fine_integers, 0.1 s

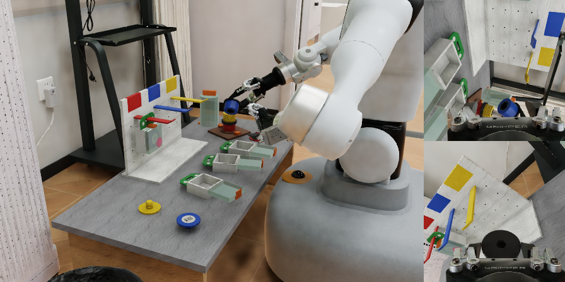R 467 -164 434, 74 48 -47, -6 -66 -75, 60. L 359 18 434, 76 -58 -28, 34 0 94, 73. Camera -23 1165 877, 36 -85 -38, -92 -39 0
46652,-16430,43408,-21454,4940,-9252,5972,35921,1768,43416,15939,10010,4921,7346

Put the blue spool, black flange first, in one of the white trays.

44677,-12979,42729,-20028,6574,-8045,4543,35850,1601,43408,15947,9959,4894,7206
